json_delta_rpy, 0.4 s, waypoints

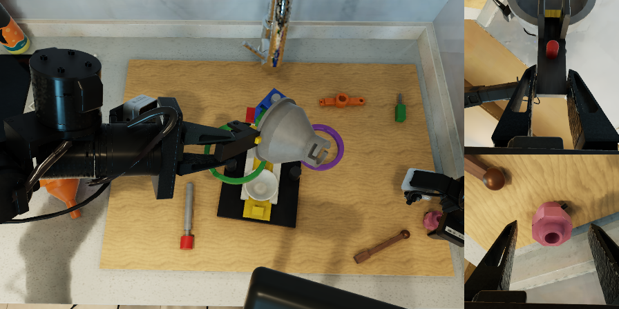R 415 -267 49, 1 0 -100, 97 -25 1, 59. L 345 112 306, 39 -86 -33, 63 -1 77, 23. Camera 194 62 706, 34 10 -93, 27 -96 0

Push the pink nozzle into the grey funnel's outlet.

{"right": {"position": {"x": -1.2, "y": 1.2, "z": -8.3}, "rotation": {"roll": 0.4, "pitch": 0.5, "yaw": 0.5}, "grip": 0.20}, "left": {"grip": 0.09}}
